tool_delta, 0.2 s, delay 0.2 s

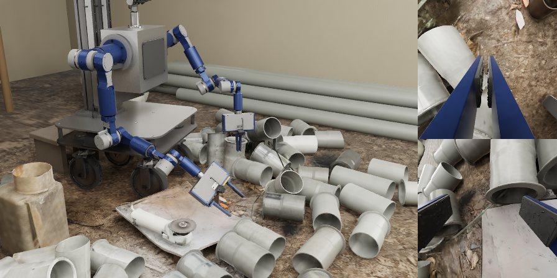R 101 811 1474, 76 63 -14, -58 57 -59, 86. L 147 760 1948, 3 99 -16, -98 -1 -21, 4. Camera 967, 0 34 94, 100 0 0

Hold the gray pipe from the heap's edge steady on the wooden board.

R497501501500499500501 L463449517535494467499
